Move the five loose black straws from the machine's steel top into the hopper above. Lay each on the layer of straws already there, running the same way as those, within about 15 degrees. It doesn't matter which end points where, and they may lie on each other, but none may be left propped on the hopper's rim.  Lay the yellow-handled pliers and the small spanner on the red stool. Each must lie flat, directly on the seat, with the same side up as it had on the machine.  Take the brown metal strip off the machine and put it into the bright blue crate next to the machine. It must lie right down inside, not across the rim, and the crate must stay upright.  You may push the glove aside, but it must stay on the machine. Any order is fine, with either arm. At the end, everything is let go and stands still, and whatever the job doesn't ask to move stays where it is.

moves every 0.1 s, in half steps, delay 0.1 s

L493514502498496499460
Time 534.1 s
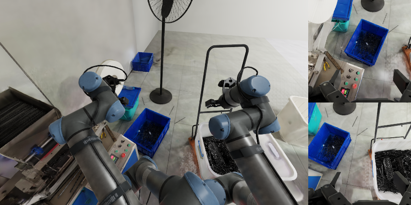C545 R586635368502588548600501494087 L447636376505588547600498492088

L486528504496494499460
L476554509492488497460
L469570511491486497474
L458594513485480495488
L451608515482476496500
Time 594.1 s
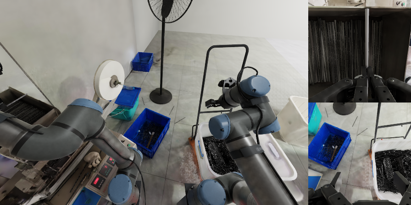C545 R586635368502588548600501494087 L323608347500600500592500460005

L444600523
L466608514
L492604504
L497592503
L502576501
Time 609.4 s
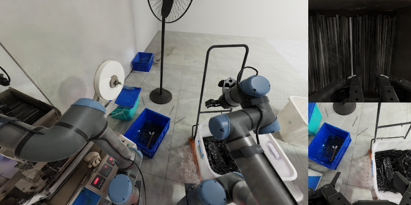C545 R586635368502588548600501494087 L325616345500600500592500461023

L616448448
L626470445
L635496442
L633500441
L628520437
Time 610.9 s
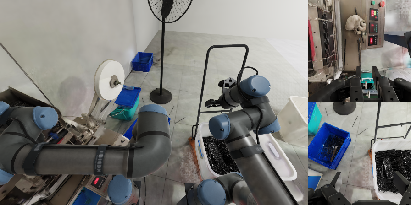C545 R586635368502588548600501494087 L376657308500600500592500461023

L485640463
L478640465
L473640468
L463640471
L461640472
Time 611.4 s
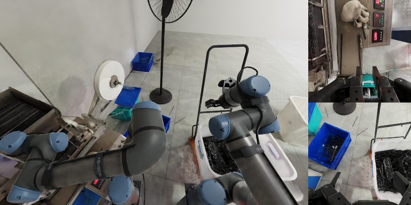C545 R586635368502588548600501494087 L371689300500600500592500461023

L453634478
L449630481
L450614486
L454602487
L463578490
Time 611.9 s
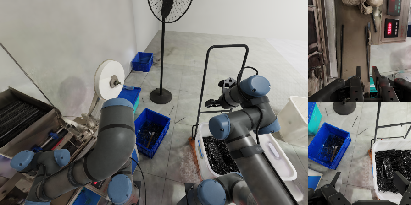C545 R586635368502588548600501494087 L361715296500600500592500461023

L469566492
L481544494
L485534495
L494516498
L498508499
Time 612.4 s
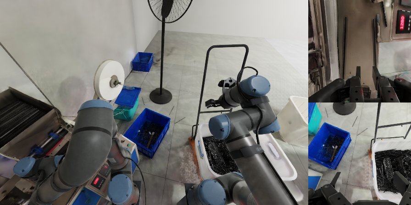C545 R586635368502588548600501494087 L355727295500600500592500461023

hold
hold
L495510503502500507478
L487518506506500515478
L476534509510500527479
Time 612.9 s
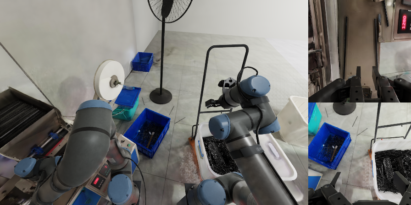C545 R586635368502588548600501494087 L354728295496600501592504461007

L470544513515500532493
L461560516520500542500
L456566519522500547500
L454576518520500542500
L456578519515500532500
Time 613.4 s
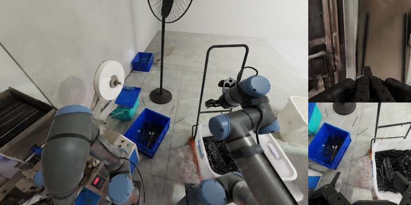C545 R586635368502588548600501494087 L345741299464592515585539464000

L463572517507500517500
L470562513504500508500
L480542510
L485532506
L492518504
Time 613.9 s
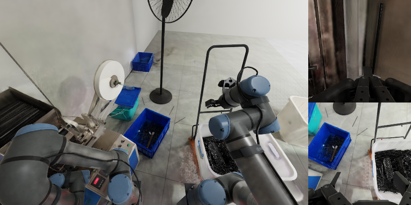C545 R586635368502588548600501494087 L339753302457588519581547465000

L493514502
L495508503
L495508503
L497506501
L498504499
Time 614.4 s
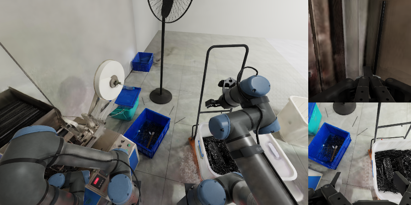C545 R586635368502588548600501494087 L338756302457588519581547465000

hold
hold
L510502495496500492500
L520504490494500485500
L530502487491500482500
L532502485492500480500
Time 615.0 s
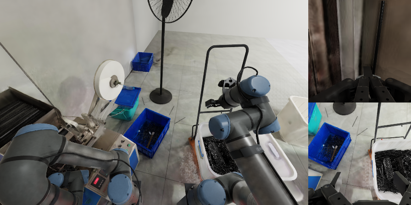C545 R586635368502588548600501494087 L340756301463591516584540464000

L534502486490500480500
L534502486490500478500
L534502486490500480500
L532500485492500479500
L532498485492500480500
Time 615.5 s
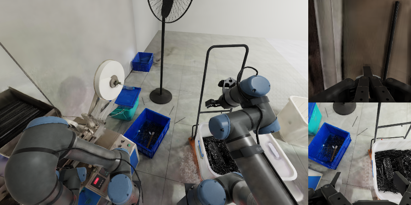C545 R586635368502588548600501494087 L348757298477597510589525462000

L530498485492500480500
L527500488492500485500
L523500489494500487500
L518496491495500490500
L515490492496500492500
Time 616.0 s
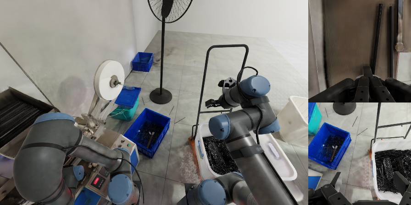C545 R586635368502588548600501494087 L355757295491599504591510461000

L513472494497500491500
L515458494496500488500
L510456495495500490500
L508468496496500492500
L503484497
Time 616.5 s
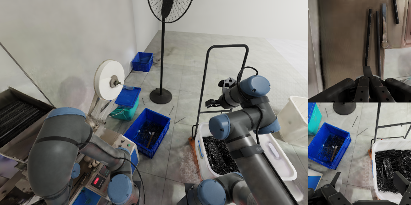C545 R586635368502588548600501494087 L358750294499600501592501461000

L499494497
hold
hold
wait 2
L504500499498498499540
L511500499498496499540
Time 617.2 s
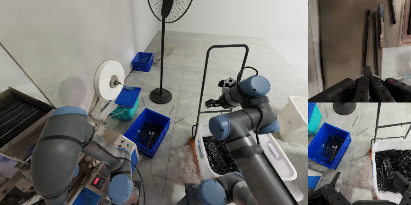C545 R586635368502588548600501494087 L358749293500600500592500461001

L519506500500494500540
L522510499500492500537
L515528499500494500525
L507540498500496500514
L504540499
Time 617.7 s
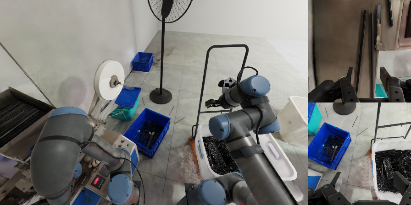C545 R586635368502588548600501494087 L361753293500600500594500465050

L502526501
L502516501
L502512501
L502506501
hold
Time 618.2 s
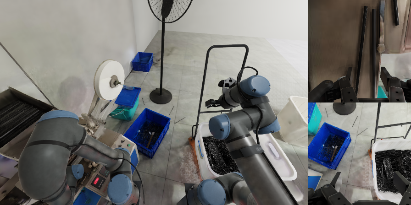C545 R586635368502588548600501494087 L361757293500600500594500465050

hold
hold
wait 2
L500500500500500500460
L500500500500500500460
L500500500500500500460
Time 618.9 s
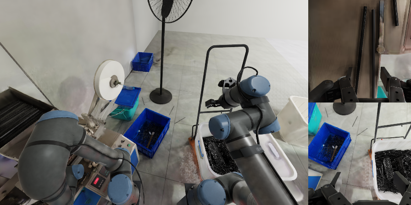C545 R586635368502588548600501494087 L361757293500600500594500465042

L500500500500500500466
L500500500500500500480
L500500500500500500491
L500500500500500500491
L500500500500500500492
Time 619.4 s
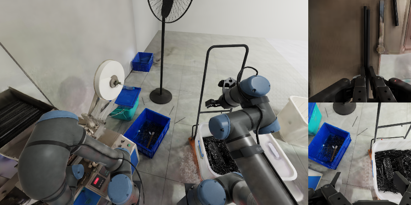C545 R586635368502588548600501494087 L361757293500600500594500465009

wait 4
L505490510
L508482520
L507454517
L504432508
L497412501
L497412501
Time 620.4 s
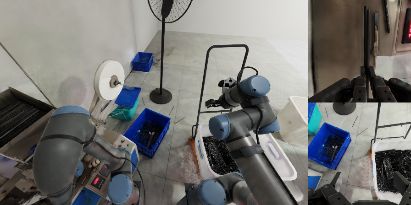C545 R586635368502588548600501494087 L363747295501600500594499465009

L496422501
L498434499
L498456499
L498468499
L498484499
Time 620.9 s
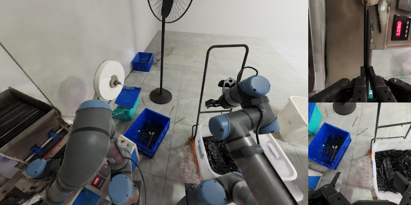C545 R586635368502588548600501494087 L363734296500600500594500465009

L498490499
L498498499
hold
L503484505
L508468509
L515440518500502500492
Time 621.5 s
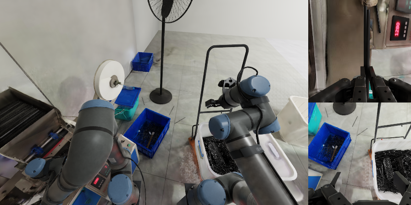C545 R586635368502588548600501494087 L364730296500600500594500465009

L518426521
L526398530499504502492
L530384535
L535370539499504502492
L537368540
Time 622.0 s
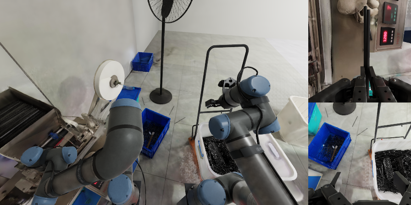C545 R586635368502588548600501494087 L370708303500600500593500463009

L535364539500504500492
L532362538
L525360533
L521358532
L516358528499502502492
